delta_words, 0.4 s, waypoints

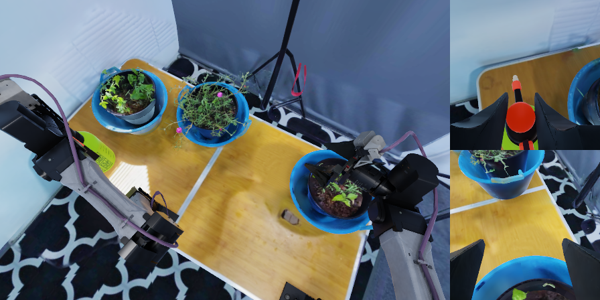R 259 553 227, -67 18 72, 73 2 68, 87. L -492 501 315, -69 23 68, 71 2 71, 30. Camera 806, 0 92 40, 100 0 0

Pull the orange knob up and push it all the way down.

R tipaway 0 close 1 L left 1 down 47 near 1 tipnear 1 tipright 2 close 30
